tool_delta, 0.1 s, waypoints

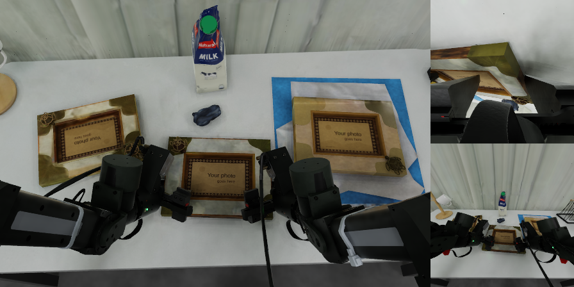R 82 681 226, -43 75 50, -89 -25 -38, 67. L -96 679 229, 44 76 48, -87 25 42, 67. Camera 702, -2 90 44, 100 2 0

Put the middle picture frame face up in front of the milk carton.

R500523500485498495498 L500476501517500503498
